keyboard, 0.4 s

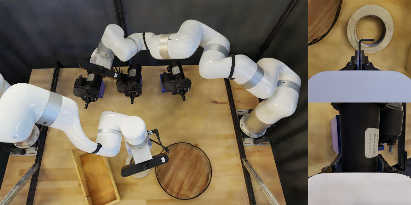R -307 900 593, -48 87 -11, -88 -47 11, 63. L -72 918 215, 1 100 0, -95 1 -31, 3. Camera 998, -1 90 43, 100 1 0

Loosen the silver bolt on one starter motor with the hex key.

R> x42 L> a8 f21 s47 x3
